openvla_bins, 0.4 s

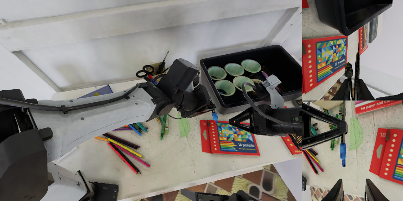R 244 61 388, -49 16 86, 87 18 46, 26. L 195 21 449, 87 20 46, 49 -49 -72, 12. Camera 567, -4 -51 -86

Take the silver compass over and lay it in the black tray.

128 128 128 128 128 127 67 128 128 128 128 128 128 0
